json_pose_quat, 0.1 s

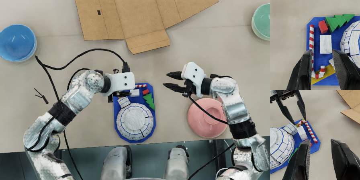R 327 -98 107, 32 84 -43, 91 -41 -12, 28. L 317 22 58, 4 -64 -77, -100 -2 -3, 28. Camera 140 12 826, 22 -1 -98, -5 -100 0
{"right": {"position": [0.327, -0.098, 0.107], "rotation": [0.330, -0.728, -0.433, -0.417], "gripper": 0.028}, "left": {"position": [0.317, 0.022, 0.058], "rotation": [0.227, 0.667, -0.663, 0.253], "gripper": 0.028}}

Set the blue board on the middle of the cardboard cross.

{"right": {"position": [0.321, -0.041, 0.070], "rotation": [0.314, -0.678, -0.577, -0.329]}, "left": {"position": [0.323, 0.042, 0.083], "rotation": [0.195, 0.667, -0.640, 0.328], "gripper": 0.027}}
